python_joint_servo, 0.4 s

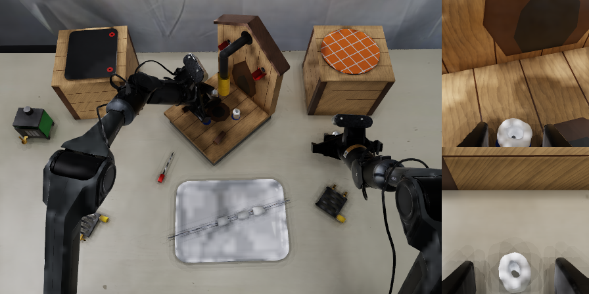R joints 2 118 -47 -3 -21 4, 444 -287 20, 73 1 -69, 1 -100 0, 49. L joints -13 141 -109 -64 43 92, 546 32 64, 35 -70 -62, -89 -45 1, 31. Camera 4 6 852, 45 0 -89, 0 -100 -1
right.servo_j([0.029, 2.067, -0.817, -0.047, -0.364, 0.078])
right.gripper.move(0.049)
left.servo_j([-0.223, 2.469, -1.897, -1.118, 0.749, 1.597])
left.gripper.move(0.031)

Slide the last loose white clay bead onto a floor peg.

right.servo_j([0.029, 2.085, -0.834, -0.044, -0.373, 0.075])
right.gripper.move(0.044)
left.servo_j([-0.256, 2.252, -1.680, -0.932, 0.689, 1.392])
left.gripper.move(0.032)
